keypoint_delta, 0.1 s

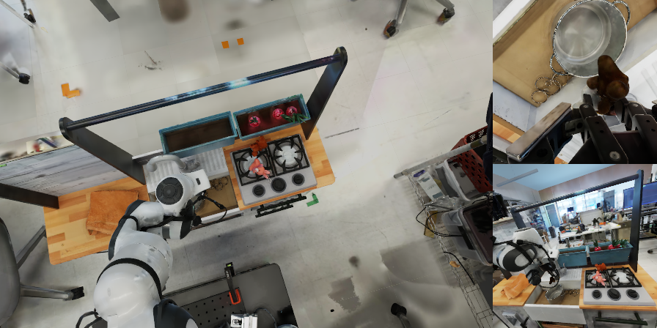R -213 1066 181, -5 98 20, -92 -12 38, 30. Camera 1232, 0 97 24, 100 0 0

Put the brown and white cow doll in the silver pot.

R488497485473498508527506482
